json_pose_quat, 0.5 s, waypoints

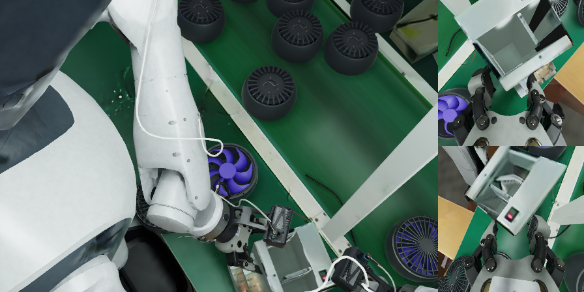R 324 -328 114, -39 68 -62, 92 35 -19, 67. L 261 -208 114, 38 -53 -75, -77 -63 6, 67. Camera 92 -301 1025, 24 33 -92, 81 -58 0
{"right": {"position": [0.324, -0.328, 0.114], "rotation": [0.401, -0.542, -0.717, -0.174], "gripper": 0.067}, "left": {"position": [0.261, -0.208, 0.114], "rotation": [0.175, 0.851, -0.390, 0.303], "gripper": 0.067}}

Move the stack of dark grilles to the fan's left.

{"right": {"position": [0.326, -0.329, 0.120], "rotation": [0.409, -0.541, -0.714, -0.177], "gripper": 0.081}, "left": {"position": [0.258, -0.206, 0.124], "rotation": [0.183, 0.846, -0.391, 0.314], "gripper": 0.070}}
